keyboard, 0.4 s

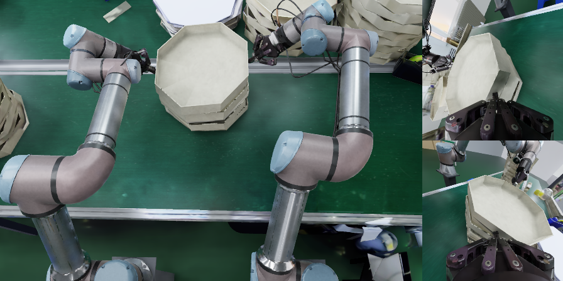R 125 1090 764, -69 72 -9, -44 -32 84, 0. L -242 1093 727, 67 74 8, -65 64 -40, 0. Camera 1334, -2 93 38, 100 2 0

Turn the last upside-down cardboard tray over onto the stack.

R> d4 f4 w2 L> a5 f2 s1
